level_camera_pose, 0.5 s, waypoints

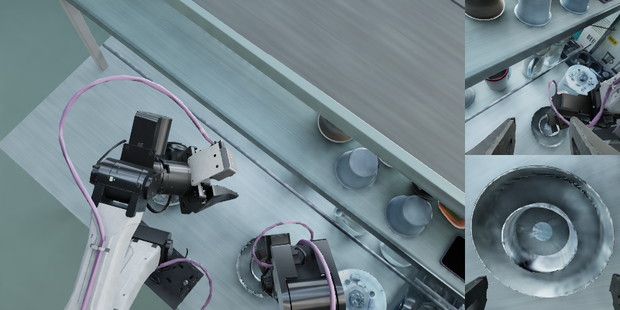R 109 1183 63, -2 99 15, 49 14 -86, 89. L -8 772 193, 82 57 4, 20 -21 -96, 40. Camera 1305, 0 95 31, 100 0 0
R527796266498599515549514414089 L498693298582557504520479404040

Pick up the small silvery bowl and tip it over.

R528800260495600507546508411090
